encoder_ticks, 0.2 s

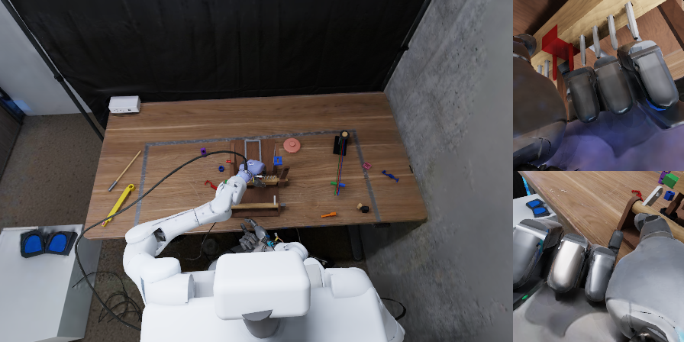R joints -86 -34 -31 -136 110 2 -48, 329 42 76, 75 65 11, 28 -47 83, 23, tips -59 -150 235, -56 -179 235, -27 -148 136, -6 -149 133, 15 -156 127. L joints 18 38 73 -116 37 46 -26, 521 -48 70, -2 -22 -98, 100 -3 -1, 25, tips -53 155 228, -53 190 229, -23 156 128, -5 159 123, 14 165 116. Camera -113 17 1304, 48 -2 -87, -4 -100 0
1064,1661,1694,501,3304,2074,1497,23,-59,-150,235,-56,-179,235,-27,-148,136,-6,-149,133,15,-156,127,2257,2481,2877,730,2472,2566,1749,25,-53,155,228,-53,190,229,-23,156,128,-5,159,123,14,165,116

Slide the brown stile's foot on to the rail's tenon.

1064,1661,1694,501,3304,2074,1497,23,-59,-151,235,-56,-178,235,-27,-148,137,-6,-149,133,15,-156,127,2268,2477,2875,728,2474,2590,1756,0,-53,155,228,-53,190,229,-23,156,128,-4,159,124,14,165,116
